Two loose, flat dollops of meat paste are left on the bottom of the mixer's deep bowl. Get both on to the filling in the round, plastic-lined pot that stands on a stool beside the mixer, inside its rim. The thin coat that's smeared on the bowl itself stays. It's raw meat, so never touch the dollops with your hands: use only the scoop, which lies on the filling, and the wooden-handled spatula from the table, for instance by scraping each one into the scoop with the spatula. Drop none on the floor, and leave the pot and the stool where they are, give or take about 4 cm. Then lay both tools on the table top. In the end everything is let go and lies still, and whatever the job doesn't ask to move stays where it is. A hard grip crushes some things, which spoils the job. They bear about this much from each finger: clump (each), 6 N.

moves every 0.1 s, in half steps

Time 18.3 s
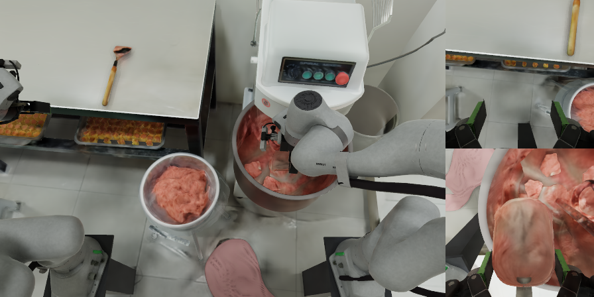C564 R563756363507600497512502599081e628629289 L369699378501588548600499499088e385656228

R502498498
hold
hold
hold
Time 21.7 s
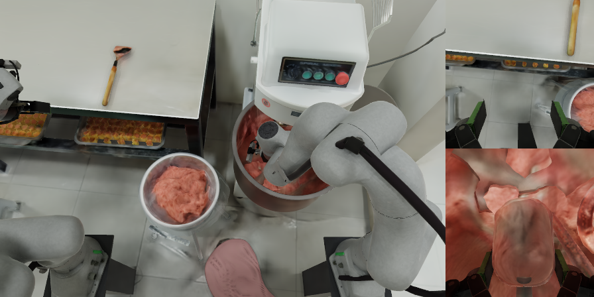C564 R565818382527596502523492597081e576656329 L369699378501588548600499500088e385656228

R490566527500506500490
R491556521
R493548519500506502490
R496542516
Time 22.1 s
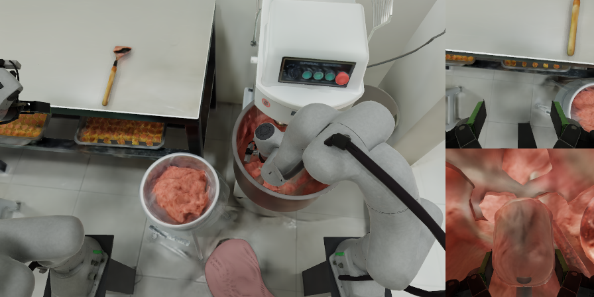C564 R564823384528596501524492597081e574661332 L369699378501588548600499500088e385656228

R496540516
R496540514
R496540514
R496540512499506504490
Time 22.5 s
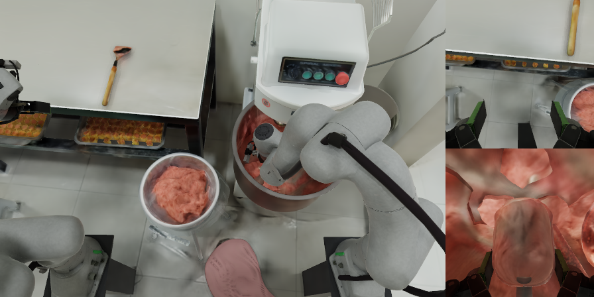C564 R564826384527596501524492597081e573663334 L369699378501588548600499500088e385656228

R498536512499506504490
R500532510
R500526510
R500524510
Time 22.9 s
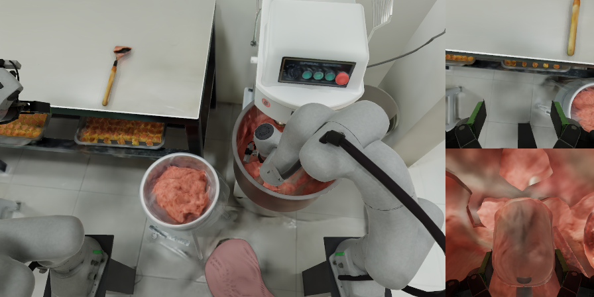C564 R563827384527596500525493596081e573664335 L369699378501588548600499500088e385656228

R499522510
R499522508
R501520508
R503516507
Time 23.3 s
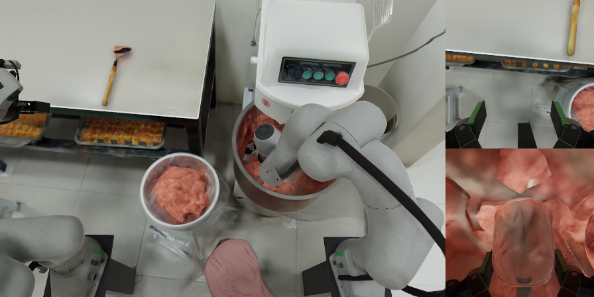C564 R563829385526597500528493596081e572666336 L369699378501588548600499500088e385656228

R503510505
R501502504
R502496502
R502492502
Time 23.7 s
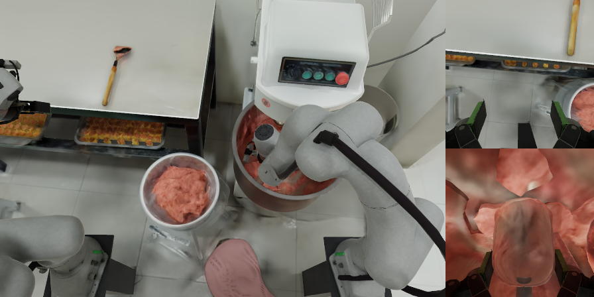C564 R563831385526597500527493596081e571667336 L369699378501588548600499500088e385656228

R504492501
R504492501
R504492499
R502492498
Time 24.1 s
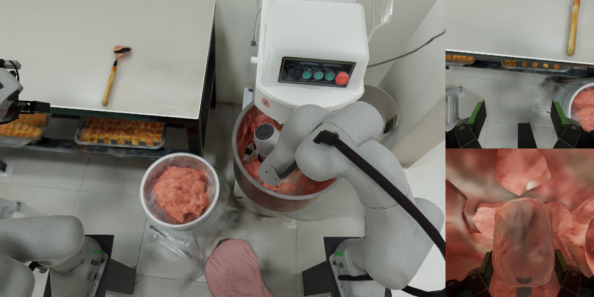C564 R563831386526597500527493596081e571667336 L369699378501588548600499500088e385656228

R501492496
R501494496
R499494496
R501498494500498498490
R503504494
R505510493503498496490
R509516493
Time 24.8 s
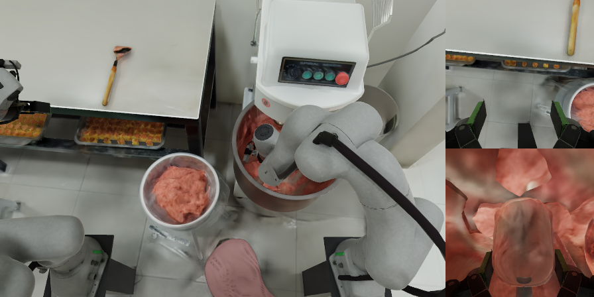C564 R563831386526597500526493596081e571667336 L369699378501588548600499500088e385656228

R511522492503498496490
R511526494
R509532495
R509534497
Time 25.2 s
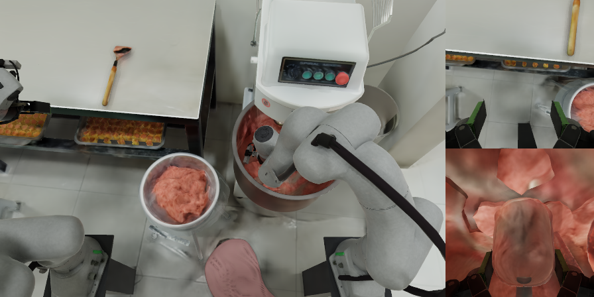C564 R564832385527596501525492597081e570668336 L369699378501588548600499500088e385656228

R506532499
R506528501
R504524503
R504522503
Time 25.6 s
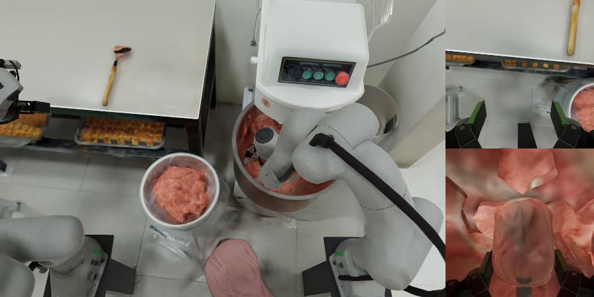C564 R564833384527596501525492597081e569669336 L369699378501588548600499500088e385656228

R501520504
R501518504
R499516504
R499510504
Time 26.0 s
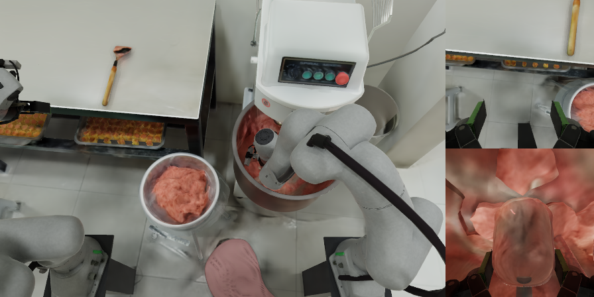C564 R565835385527596501525492597081e569671336 L369699378501588548600499500088e385656228

R498506502
R498504502
R500504500
hold
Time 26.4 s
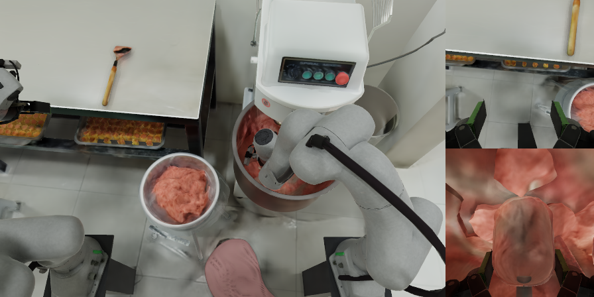C564 R564835385527596502525491596081e568671336 L369699378501588548600499500088e385656228

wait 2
R498504500499500504490
R496506499501500508490
R492510501502502514490
R490512499501506520490
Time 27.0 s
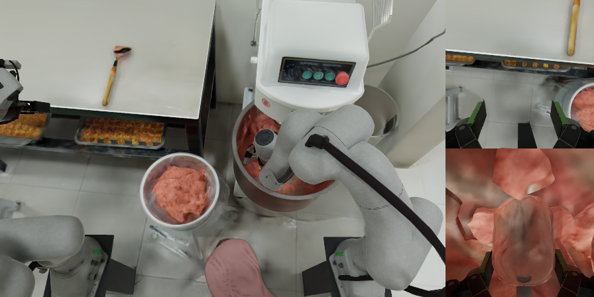C564 R563836386525597503525490596081e569672337 L369699378501588548600499500088e385656228

R489512494498508524490
R490512488496510526490
R488508486496510526490
R484506485496508524490
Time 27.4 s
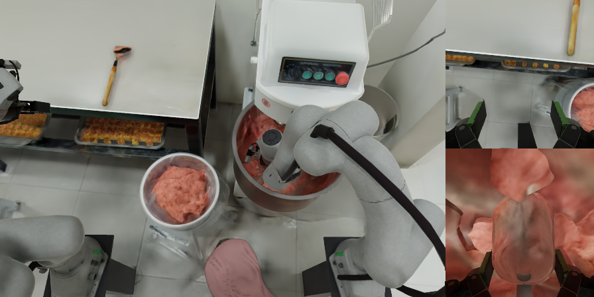C564 R562839386515599503531492595081e573673342 L369699378501588548600499500088e385656228

R484502485497506522490
R486498486495504518490
R490494486496502514490
R494490487497500510490
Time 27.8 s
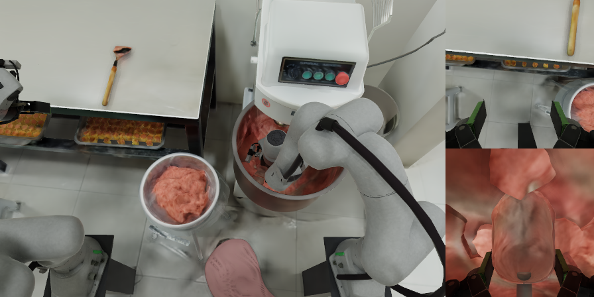C564 R561841386509600502535495594081e576674345 L369699378501588548600499500088e385656228

R496488489497498508490
R496486489497496506490
R498486490497496506490
R499486492497498506490
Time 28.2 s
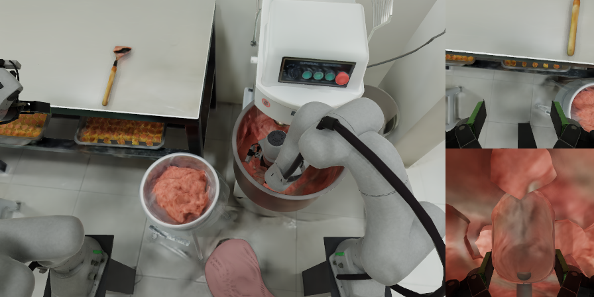C564 R560841385508600501535496594081e577674346 L369699378501588548600499500088e385656228

R501484496
R502484498
R502484500
R500484498
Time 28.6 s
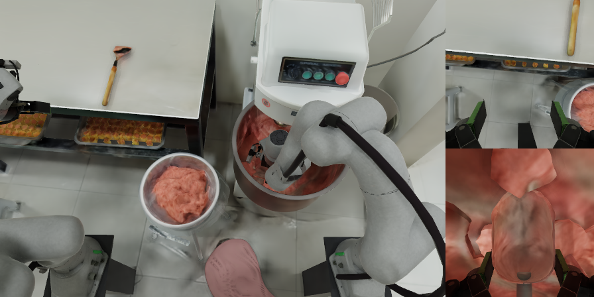C564 R560841385506600501534497594081e578674347 L369699378501588548600499500088e385656228

R498486498
R498490498
R500494498
hold
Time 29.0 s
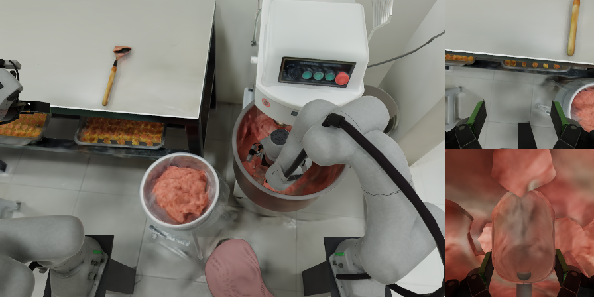C564 R560839385506600501534497594081e579672346 L369699378501588548600499500088e385656228

hold
hold
R500504500
R500504500
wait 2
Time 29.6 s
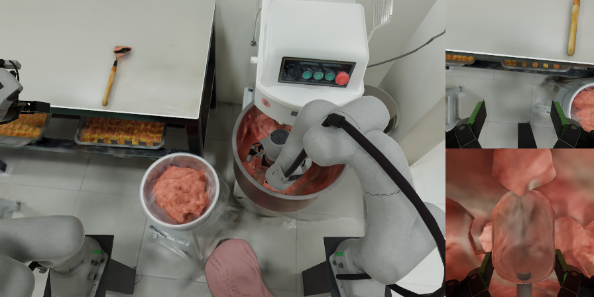C564 R560839384506600500534498594081e579672346 L369699378501588548600499500088e385656228

hold
R499502504
R499502504
R499502504
R497502504
R495502503
R491502505498502498490
R487502504
R483502504496504497490
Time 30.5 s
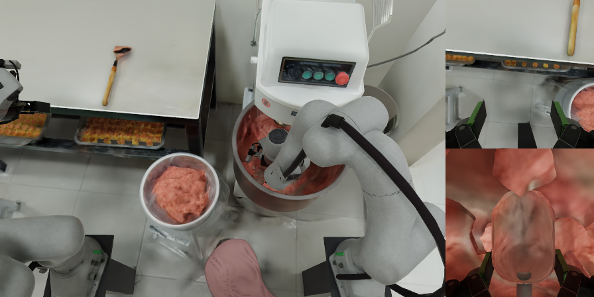C564 R559839384507600499534498594081e578672346 L369699378501588548600499500088e385656228

R481502503
R481504503
R481504503
R486506502
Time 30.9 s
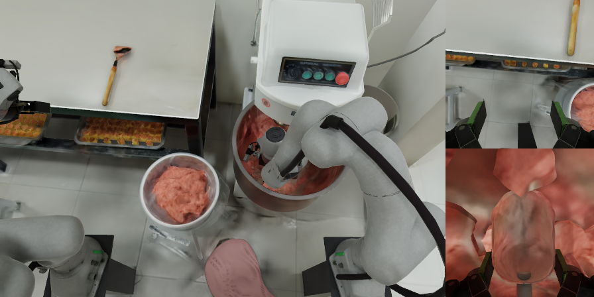C564 R558838384508600498534499594081e578672345 L369699378501588548600499500088e385656228

R490506500
R492506501
R492506501
R492506501
R492508501
R494508501
